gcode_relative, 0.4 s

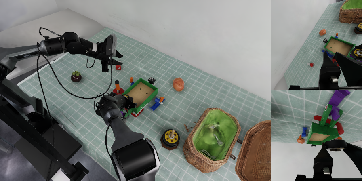R 280 6 151, 65 23 -73, -32 95 1, 56. L 364 92 288, 67 -38 -64, -73 -51 -46, 29. Camera -67 -331 826, 49 38 -79, 61 -79 -1

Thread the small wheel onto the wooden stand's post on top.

T1 G91 G1 X10.7 Y-104.8 Z16.8 A-1.0 B-1.1 C-14.0 S44.7
T2 G91 G1 X0.0 Y0.0 Z0.0 A0.0 B0.0 C0.0 S29.0
